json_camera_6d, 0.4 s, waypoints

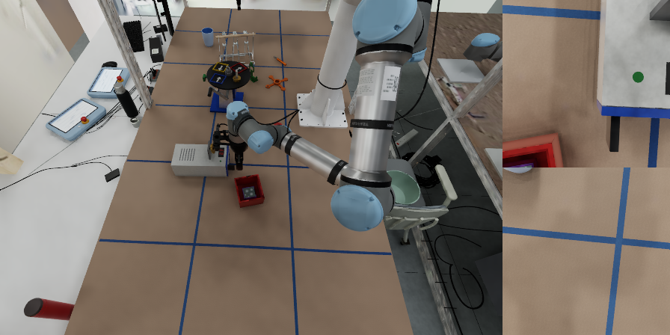R -85 -1098 1750, 3 57 82, -7 -82 57, 87. L -51 -22 1123, -1 55 83, -2 -83 55, 66. Camera 1048, 1 -55 -83
{"right": {"position": [-0.085, -1.098, 1.750], "rotation": [-0.997, 0.071, -0.015, -0.067, -0.817, 0.573], "gripper": 0.087}, "left": {"position": [-0.051, -0.022, 1.123], "rotation": [-1.000, 0.012, -0.026, -0.025, -0.832, 0.554], "gripper": 0.066}}

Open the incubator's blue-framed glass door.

{"right": {"position": [-0.085, -1.098, 1.750], "rotation": [-0.997, 0.071, -0.015, -0.067, -0.816, 0.574], "gripper": 0.087}, "left": {"position": [-0.058, -0.045, 1.128], "rotation": [-1.000, -0.023, -0.003, 0.018, -0.832, 0.554], "gripper": 0.066}}
